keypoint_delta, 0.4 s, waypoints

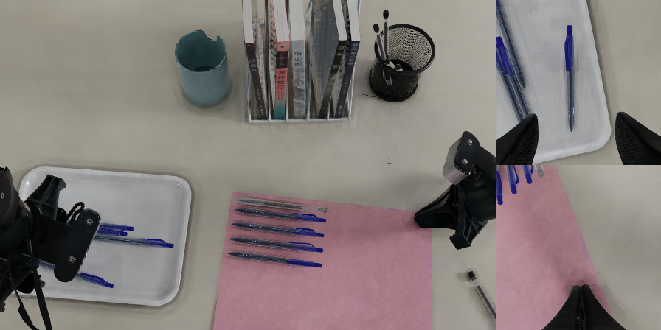R 239 839 283, -69 72 -4, 41 44 80, 0. L -275 747 202, 0 100 -1, -32 -1 -95, 57. Camera 853, -2 92 40, 100 2 0

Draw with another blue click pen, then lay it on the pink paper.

R500503499503503500504503500 L489593508512501539488499468
